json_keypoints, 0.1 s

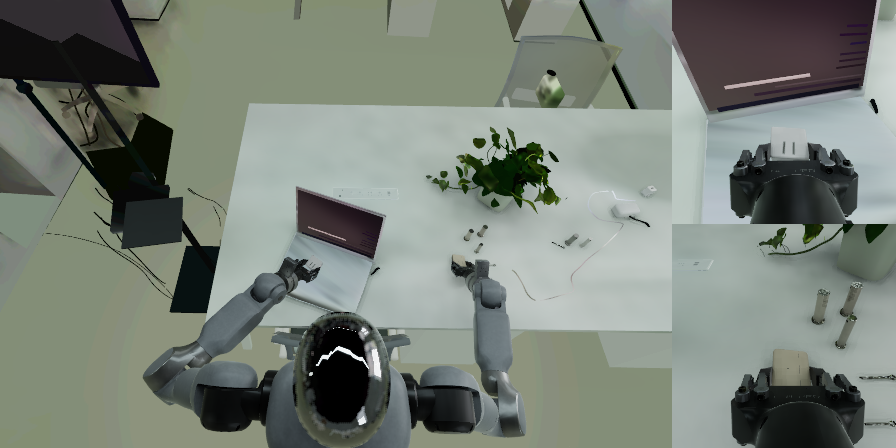R 558 -476 25, 72 0 -70, 0 -100 0, 49. L 513 92 74, 62 -41 -67, -56 -83 0, 50. Camera -95 12 1377, 52 0 -86, 2 -100 1
{"right": {"points": [471.6, -476.0, 108.6, 557.6, -441.0, 25.0, 557.6, -510.5, 24.8]}, "left": {"points": [438.8, 140.9, 155.0, 493.1, 62.5, 74.1, 532.2, 120.9, 74.2]}}

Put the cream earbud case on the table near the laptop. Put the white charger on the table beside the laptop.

{"right": {"points": [472.1, -476.1, 102.5, 558.3, -462.1, 19.2, 558.3, -489.4, 19.0]}, "left": {"points": [424.7, 69.4, 156.4, 490.3, 7.5, 76.0, 506.0, 30.4, 76.0]}}
